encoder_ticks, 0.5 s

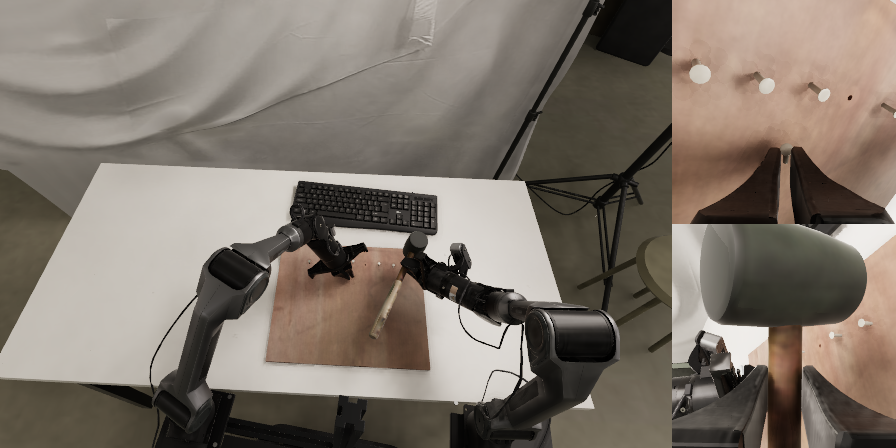R joints 9 97 -27 -59 -46 103, 338 -152 124, 62 64 -46, -17 -46 -87, 19. L joints -24 128 -87 -39 49 -22, 355 -7 32, -5 -45 -89, 31 -86 42, 6. Camera -104 15 946, 56 2 -83, 5 -100 1
2153,3155,1739,1380,1524,3216,19,1780,3501,1062,1610,2602,1801,6

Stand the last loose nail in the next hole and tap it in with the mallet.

2152,3154,1739,1380,1528,3221,0,1720,3408,1133,1743,2474,2025,0
